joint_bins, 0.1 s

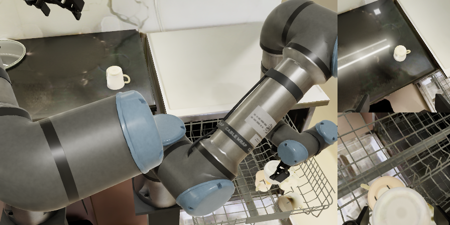R joints -155 -145 -117 -13 113 -127, 180 -616 -233, 32 24 -92, 84 -51 16, 88. L joints -70 -42 -120 -87 70 41, 304 42 374, 43 -21 -88, -42 -91 1, 88. Camera -593 -97 805, 74 -11 -67, -15 -99 0

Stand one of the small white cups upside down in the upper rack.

128 128 128 128 128 128 255 128 128 128 128 128 128 255
